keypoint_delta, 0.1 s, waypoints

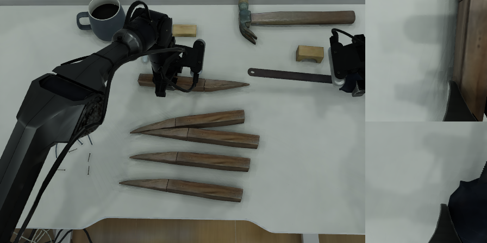R 358 779 440, -2 100 1, -12 -1 99, 47. L -53 819 474, 11 99 2, -15 4 -99, 27. Camera 842, -3 91 41, 100 3 0

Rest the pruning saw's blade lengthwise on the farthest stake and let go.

R500500500495500544505500456 L500503501500499527492501473
